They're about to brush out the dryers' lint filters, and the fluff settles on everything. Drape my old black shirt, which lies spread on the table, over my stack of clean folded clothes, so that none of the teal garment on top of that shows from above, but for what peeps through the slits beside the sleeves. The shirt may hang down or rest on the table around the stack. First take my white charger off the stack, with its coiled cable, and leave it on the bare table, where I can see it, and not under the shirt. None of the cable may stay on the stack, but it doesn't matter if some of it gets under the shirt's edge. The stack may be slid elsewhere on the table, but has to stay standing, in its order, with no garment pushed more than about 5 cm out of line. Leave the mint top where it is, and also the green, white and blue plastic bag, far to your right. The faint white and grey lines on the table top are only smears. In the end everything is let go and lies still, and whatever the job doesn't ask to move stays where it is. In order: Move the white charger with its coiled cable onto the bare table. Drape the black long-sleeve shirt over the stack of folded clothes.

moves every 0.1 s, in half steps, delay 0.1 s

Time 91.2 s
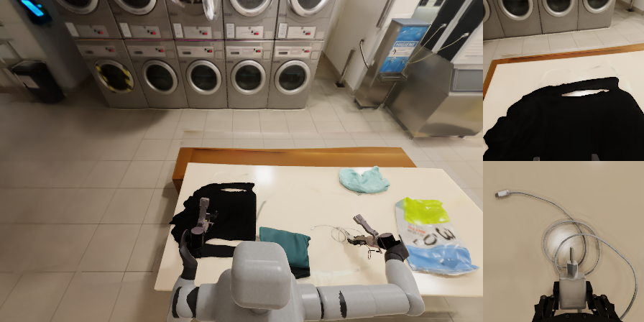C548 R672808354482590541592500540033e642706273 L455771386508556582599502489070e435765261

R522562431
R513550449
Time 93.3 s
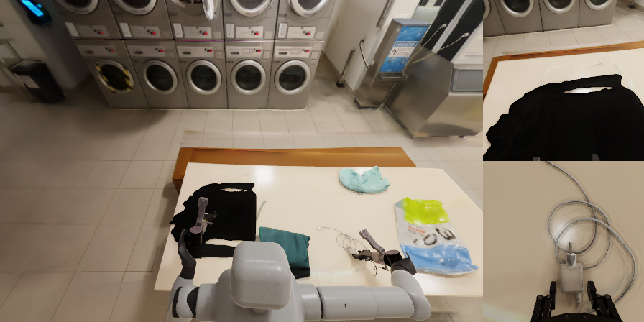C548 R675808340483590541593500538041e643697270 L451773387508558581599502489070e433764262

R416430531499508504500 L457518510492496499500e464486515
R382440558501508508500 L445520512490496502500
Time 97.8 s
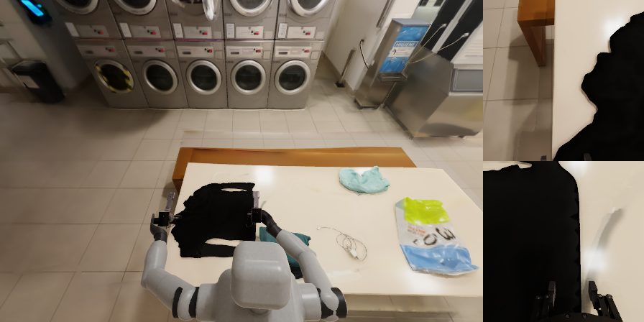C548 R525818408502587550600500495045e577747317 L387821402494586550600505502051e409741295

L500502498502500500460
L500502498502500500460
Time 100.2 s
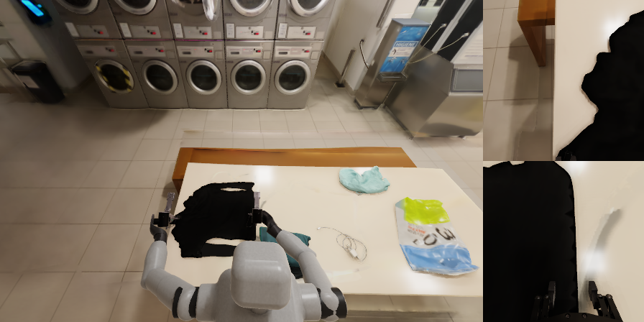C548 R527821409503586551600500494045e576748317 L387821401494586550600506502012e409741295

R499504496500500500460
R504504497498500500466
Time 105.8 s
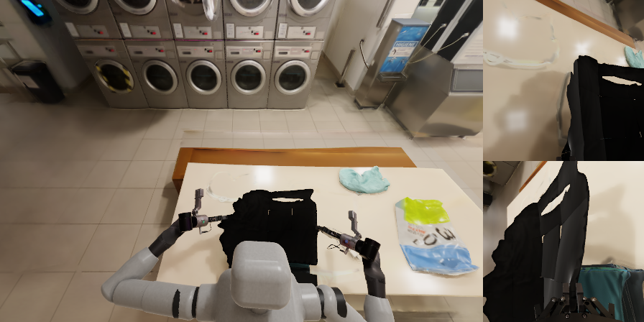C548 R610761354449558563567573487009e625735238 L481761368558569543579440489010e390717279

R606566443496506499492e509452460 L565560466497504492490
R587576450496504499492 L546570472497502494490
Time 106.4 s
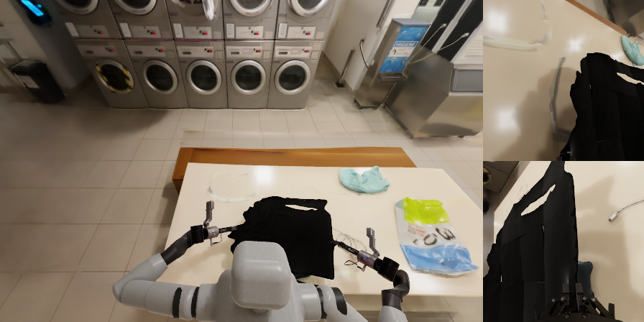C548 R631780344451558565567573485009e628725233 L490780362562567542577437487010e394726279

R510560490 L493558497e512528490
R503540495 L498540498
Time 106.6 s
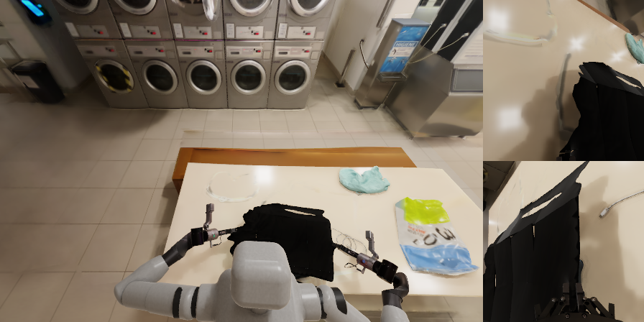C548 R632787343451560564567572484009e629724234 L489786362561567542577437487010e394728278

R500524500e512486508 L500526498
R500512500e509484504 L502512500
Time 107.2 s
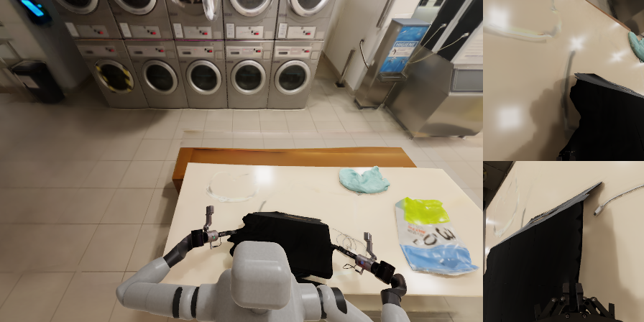C548 R632789343451559564567572484009e631722235 L489789362562567542577437488010e395730277

hold
hold
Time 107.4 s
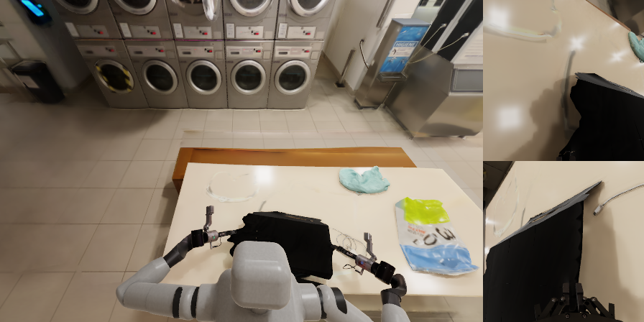C548 R632790343451559564567572484009e631722235 L489789362562567542577437488010e395730277

hold
hold
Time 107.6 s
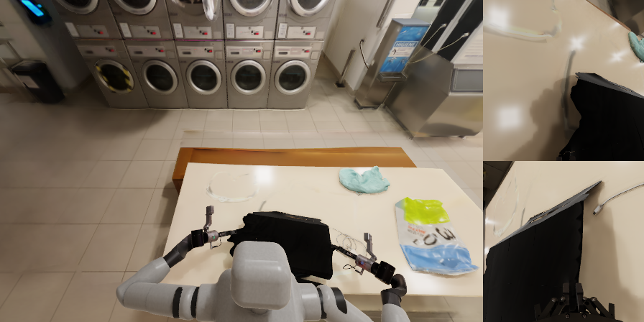C548 R632790343451560564567572484009e631722235 L489789362562567542577437488010e395730277

R500500500500500500522 L500500500500502500520
R500500500500500500522 L500500500500502500520
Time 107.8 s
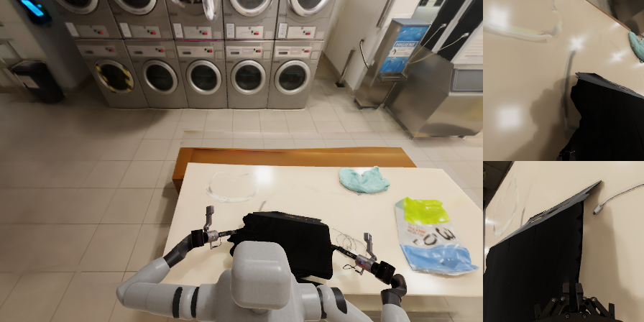C548 R632790343451560564567572484011e631722235 L489789362562567542577437488012e395730277

R500500500500500500518 L502500500500500500516
R500500500500500500505
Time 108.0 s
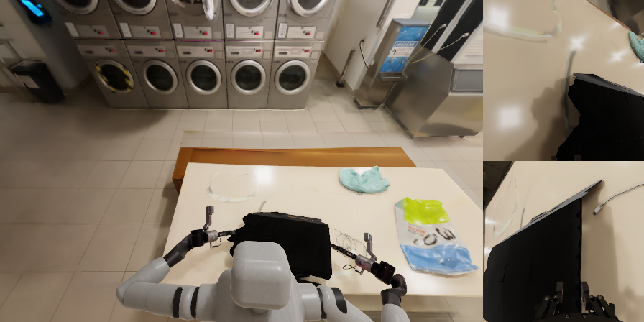C548 R632790343451560564567572484028e631722235 L489789362562567542577437488028e395730278

hold
hold
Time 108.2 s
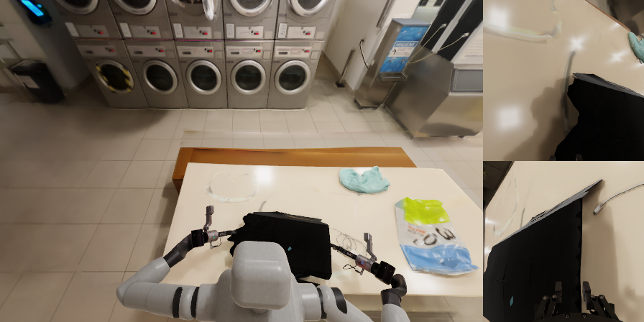C548 R632790343451560564567572484028e631722235 L489789362562567542577437488028e395730278

hold
hold
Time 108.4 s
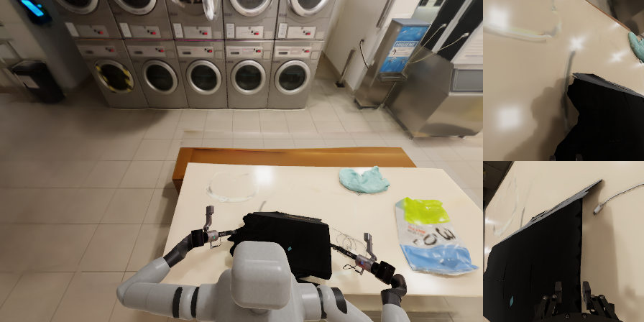C548 R632790343451560564567572484028e631722235 L489789362562567542577437488028e395730278

hold
R507488493 L491486496
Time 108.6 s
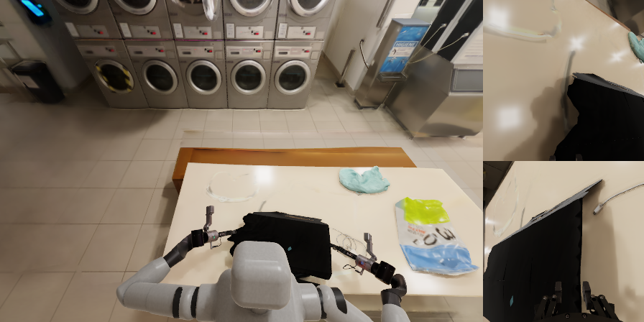C548 R632790343451560564567572484028e631722235 L489789362562567542577437488028e395730277

R514476485 L482472491
R526456473 L461450487
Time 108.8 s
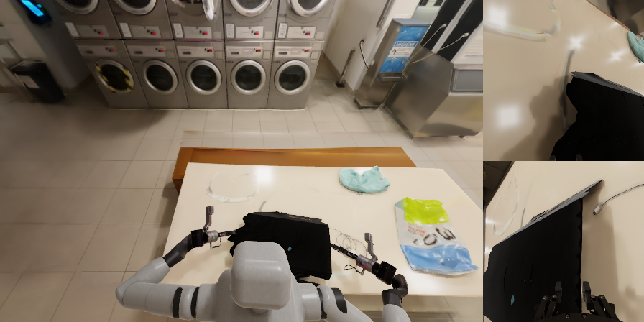C548 R633787342451560564567572484028e630721234 L488787361562567541576437488028e393727276

R534442461 L452434480
R540436460e502450475 L446430481
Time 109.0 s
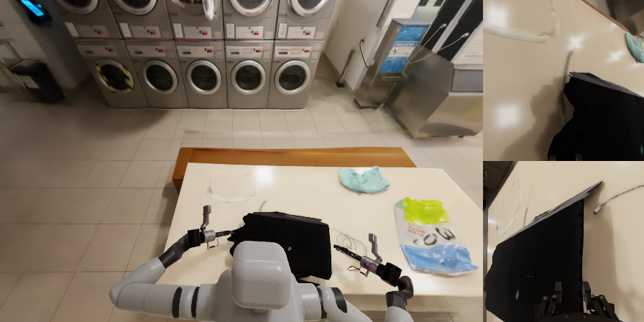C548 R636781338451559564567572484028e630718232 L484780359562567541576436488028e390720274

R538440461e504448477 L450432483
R529456468 L459450489
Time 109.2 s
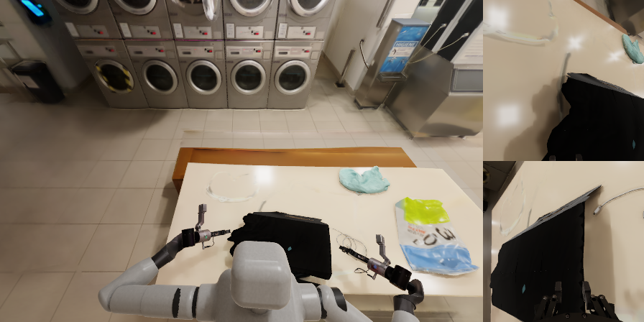C548 R640775334451559564567573484028e630714229 L479774356563566541576436488028e388711271

R520472476 L470464493
R510486488 L485482497
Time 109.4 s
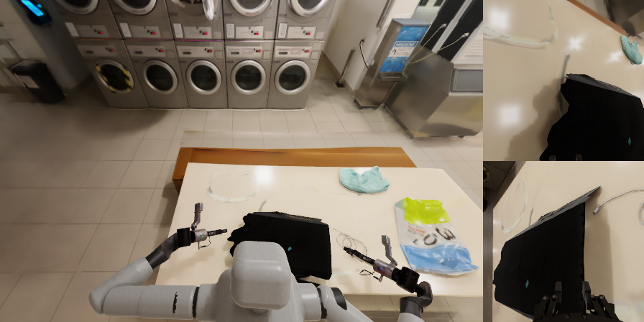C548 R642772332451559564567572484028e630711228 L476770355562567541576436488028e386705270

R505496495 L492494501
hold
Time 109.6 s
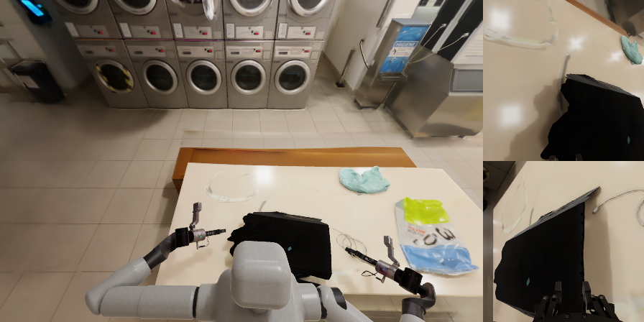C548 R642771332451560564567572484028e630710228 L476769355562567541576437488028e386703269

L498498502
L496498503
L496498503
hold
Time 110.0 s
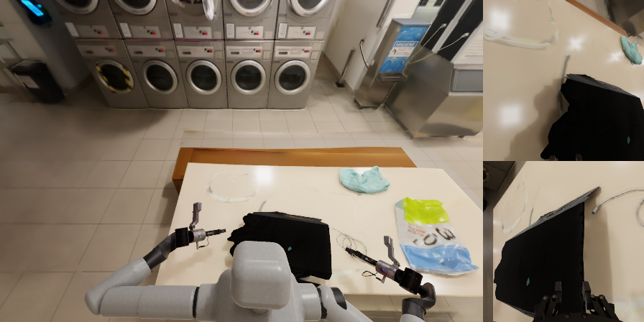C548 R642771332451560564567572484028e630710228 L476769355562567541577437488028e386703269

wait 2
R486502513497500496500
R470504524497498494500
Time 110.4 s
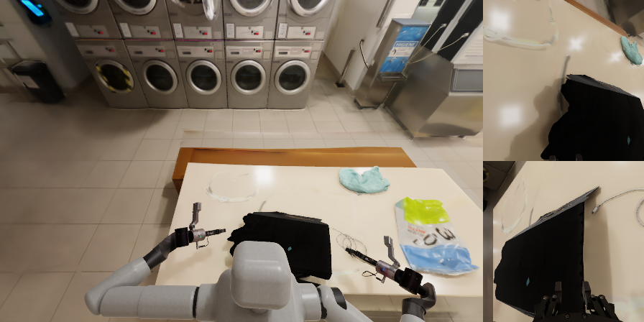C548 R642772332453561563568571482028e630711228 L476769355562567541577437488028e386702269

R439504545496494489496
R421508559491492485500
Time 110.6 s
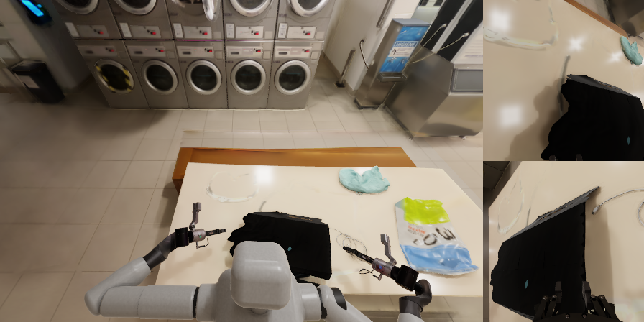C548 R638773336455565561571568481028e630713229 L476769355562567541577437488028e386702269

R396504576491488481490e525490538
R385506586490488477492e541470560
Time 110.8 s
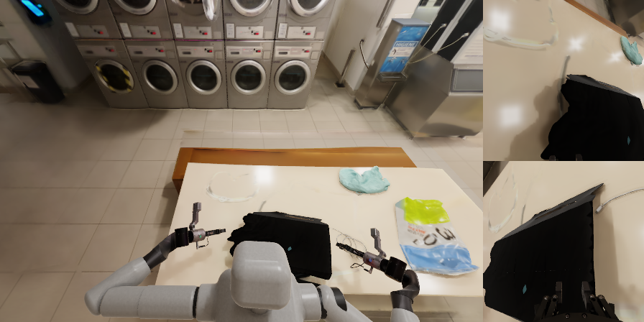C548 R629773344458569559575563480024e632713232 L476769355562567541577437488028e386702269

R374516581488486476489
R376518581486484476492
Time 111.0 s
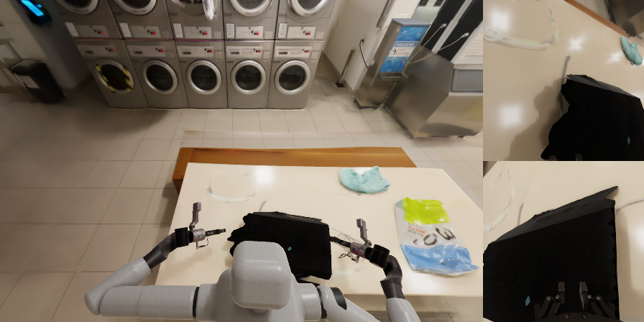C548 R618775352462575554581555480018e637709240 L476769355562567541577437488028e386702269

R375512585486484476490
R377512585487486474494
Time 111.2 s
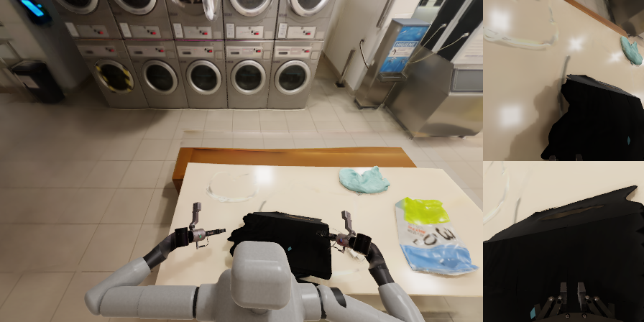C548 R606776361467581549586548480012e641704254 L476769355562567541577437488028e386702269

R382520576488486476495
R389528571488486478500
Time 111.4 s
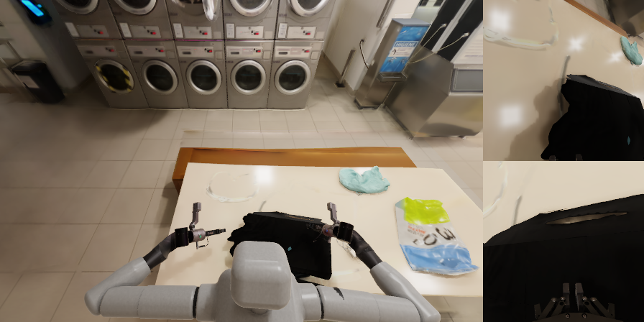C548 R594777370471585544590540481007e643696272 L476769355562567541577437488028e386702269

R409546559491490481493
R421558547494492487495
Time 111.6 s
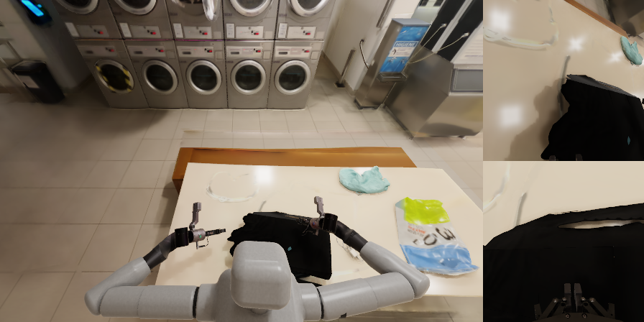C548 R584781377475588541592534483001e639689289 L476769355562567541577437488028e386702269

R436568530495496493500
R445566524
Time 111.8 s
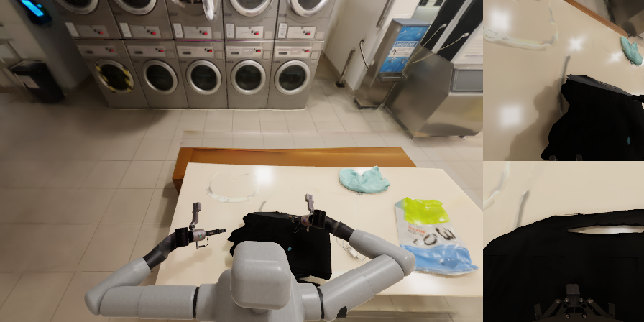C548 R577787381477589540593531484000e635687300 L476769355562567541577437488028e386702269

R468556512
R483544505e486528525
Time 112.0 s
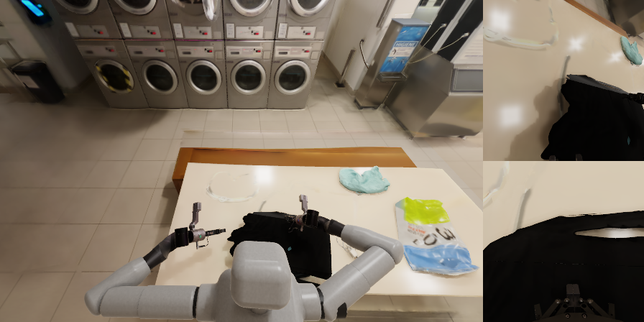C548 R573793382477589539594531484000e632689306 L476769355562567541577437488028e386702269

R494538503e496530511
R498538498
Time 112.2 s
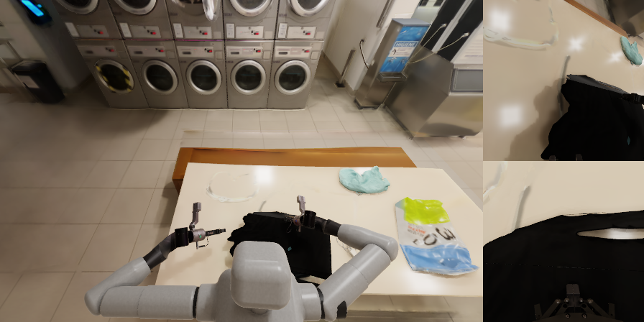C548 R573796383477589539594531484000e631691308 L476769355562567541577437488028e386702269

R500536498
R500534498
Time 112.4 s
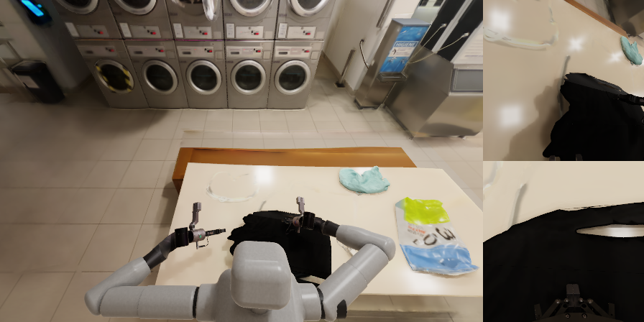C548 R573800383477589539594531484000e630693309 L476769355562567542577437488028e386702269

R500520498
R499510496
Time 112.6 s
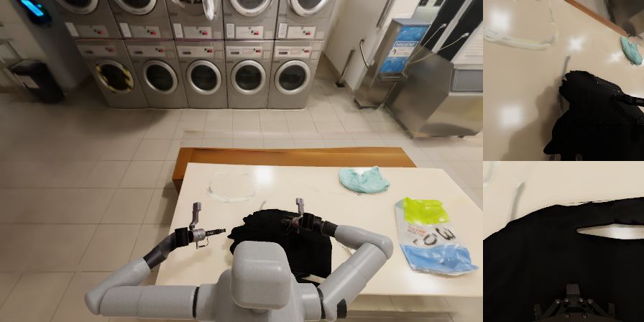C548 R573802383477589539594531484000e629694310 L476769355562567542577437488028e386702269

R502484500
R502466500
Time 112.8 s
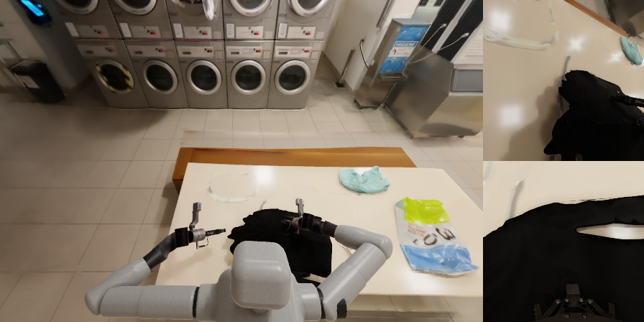C548 R573802382477590538594531484000e630693310 L476769355562567542577437488028e386702269

R506434501502500502514
R508412501502498502505
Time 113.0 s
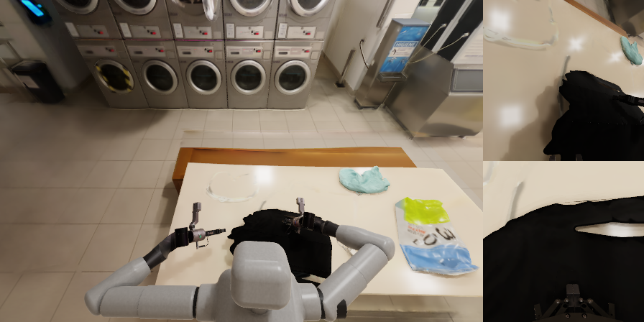C548 R574796382477590538594531484001e632691307 L476769355562567542577437488028e386702269

R536410496505502507506
R557418490508504511500
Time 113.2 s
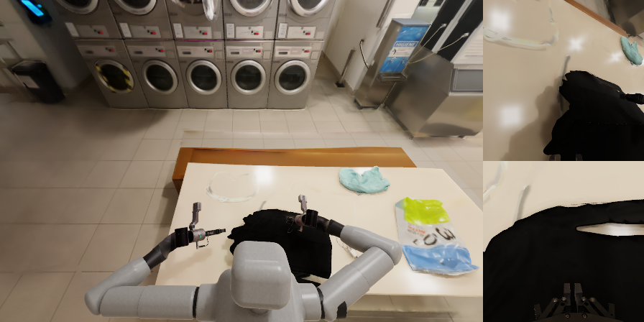C548 R576787381475589539593533485004e635690300 L476769355562567542577437488028e386702269

R597438476511506516509
R618446469512506522509
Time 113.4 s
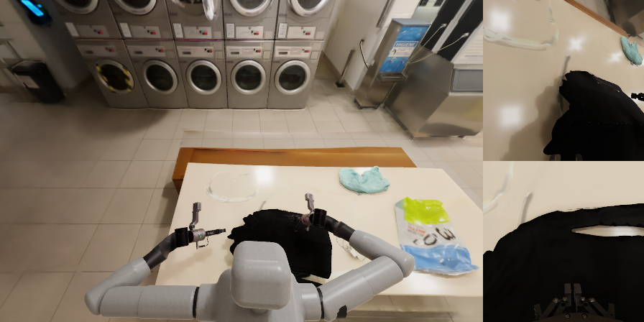C548 R585780379471586542591538485006e640691288 L476769355562567542577437488028e386702269

R633456462510510525515
R634454468512512522511
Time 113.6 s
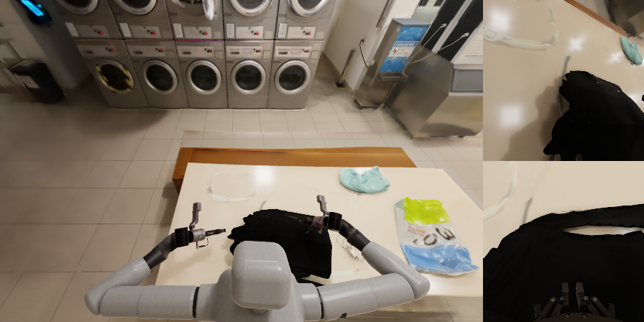C548 R598776375464582545587546485014e643695274 L476769355562567542577437488028e386702269

R617460475511512518513
R600464478511510516508
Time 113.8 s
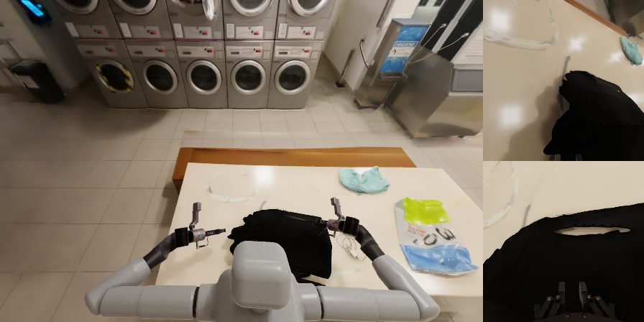C548 R610773371461577550583553484022e643699264 L476769355562567542577437488028e386702269

R571474485508506513508
R551482491505504507505
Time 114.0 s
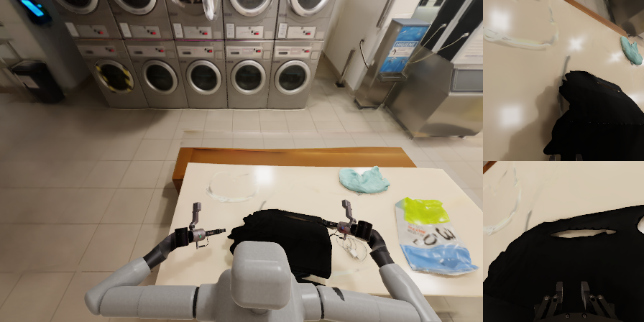C548 R618770369458574553580558484027e643701259 L476769355562567542577437488028e386702269

R524490498
R510496500
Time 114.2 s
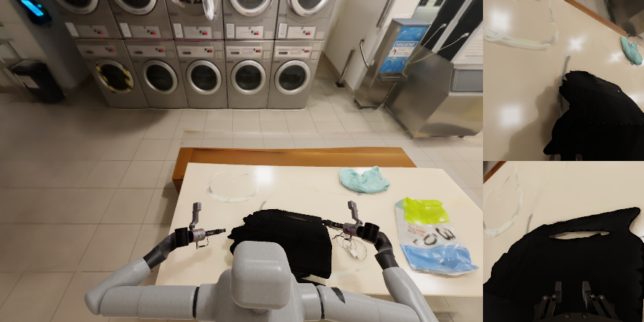C548 R620769369457573553579559484029e643702257 L476769355562567542577437488028e386702269

hold
hold
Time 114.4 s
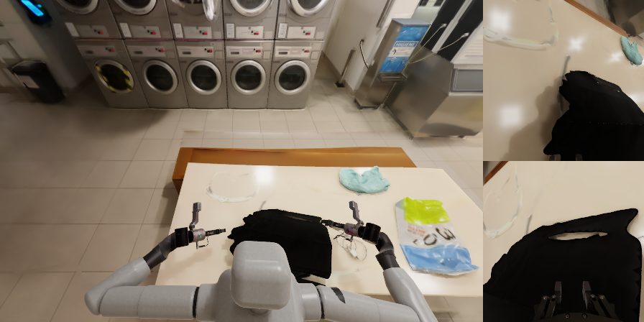C548 R621769369457573553579559484029e643702257 L476769355562567542577437488028e386702269

hold
hold
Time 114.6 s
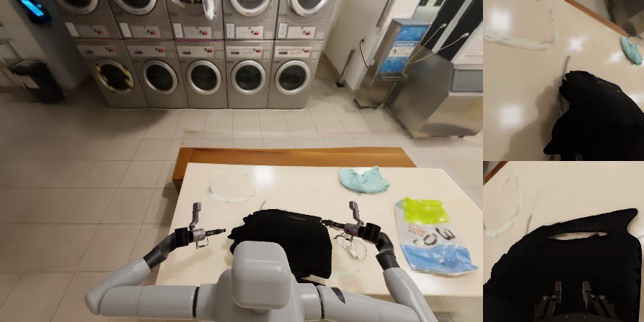C548 R621769369457573553579559484029e643702257 L476769355562567542577437488028e386702269

hold
hold
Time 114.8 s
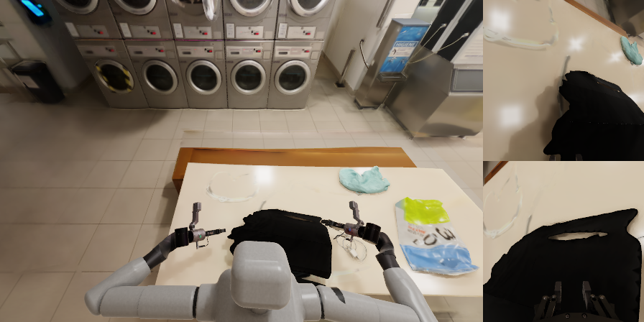C548 R621769369457573554579559484029e643702257 L476769355562567542577437488028e386702269

hold
hold
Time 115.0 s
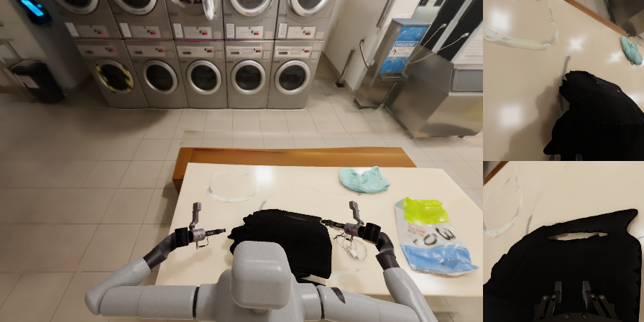C548 R621769369457573554579558484029e643702257 L476769355562567542577437488028e386702269

hold
hold
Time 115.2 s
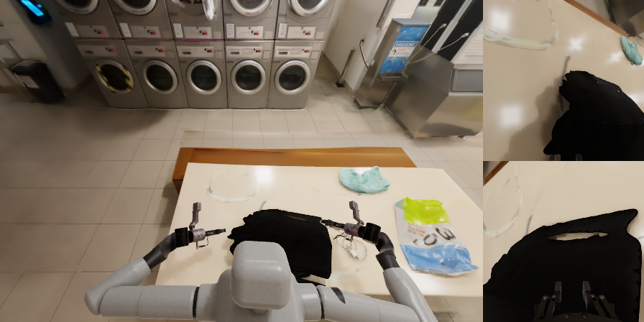C548 R621769369457573554580558484029e643702257 L476769355562567542577437488028e386702269

hold
hold
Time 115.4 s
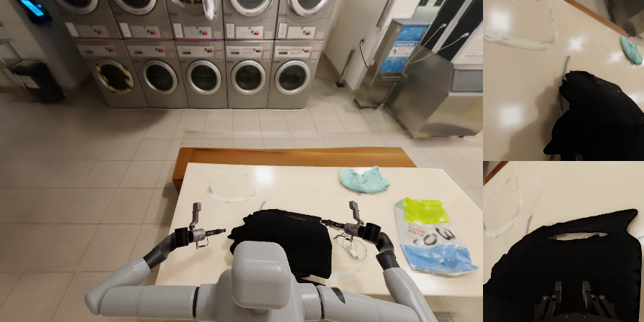C548 R621769369457573554580558484029e643702257 L476769355562567542577437488028e386702269

done
